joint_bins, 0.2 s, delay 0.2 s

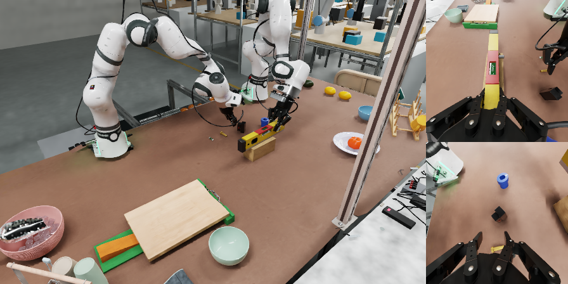R joints 60 25 7 -121 55 158 -63, 231 73 85, -17 45 -88, 96 -13 -25, 59. L joints -27 17 -8 -130 -66 153 115, 460 153 117, 2 -57 -82, -100 -1 -2, 33. Camera 1270 -850 857, -67 51 -55, 61 79 -1

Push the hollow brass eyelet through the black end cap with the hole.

149 125 111 123 110 130 178 168 128 128 128 128 128 128 128 0
